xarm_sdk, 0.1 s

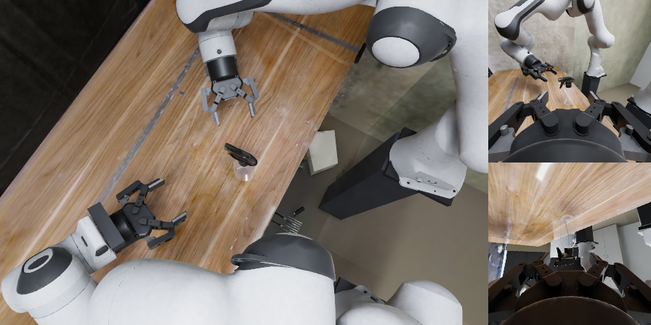R 504 -59 160, -62 65 -44, -74 -67 3, 85. L 519 202 236, -41 -87 -28, -91 42 2, 85. Camera 324 231 940, 13 -24 -96, -88 -47 0
right.set_servo_cartesian([503.8, -58.6, 160.1, 175.5, 63.7, -51.7])
right.set_gripper_position(849)
left.set_servo_cartesian([519.2, 201.7, 235.8, 175.1, -73.6, -110.2])
left.set_gripper_position(850)

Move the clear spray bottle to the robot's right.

right.set_servo_cartesian([513.5, -54.7, 151.3, 179.3, 68.1, -45.8])
left.set_servo_cartesian([534.8, 204.8, 232.6, 180.3, -77.9, -117.2])
